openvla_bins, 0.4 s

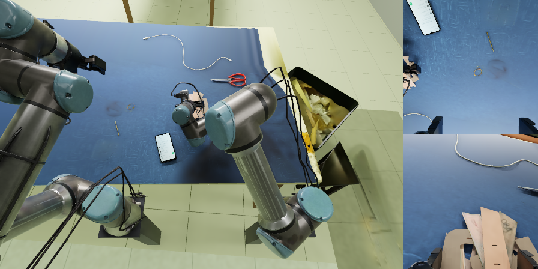R -56 -175 1176, 11 -31 94, 98 -10 -15, 87. L -373 -210 709, 1 4 100, -100 1 1, 88. Camera 921, 1 -53 -85

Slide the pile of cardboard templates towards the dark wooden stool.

139 128 128 128 131 131 255 128 128 128 128 128 128 255
